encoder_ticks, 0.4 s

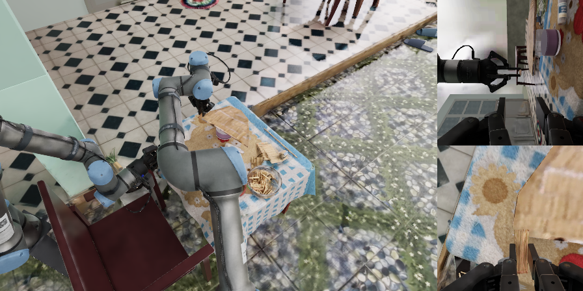R joints -57 -144 -38 -86 90 39, 779 -30 143, 4 2 -100, -11 -99 -2, 16. L joints -119 -109 -125 -126 -104 269, 513 21 150, 96 -26 0, 0 0 -100, 37. Camera -53 -496 1087, 57 26 -78, 42 -91 0
1403,411,1620,1068,3068,2494,16,692,811,623,619,868,5111,37

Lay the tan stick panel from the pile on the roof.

1354,368,1683,1021,3075,2537,0,692,811,623,619,868,5111,36
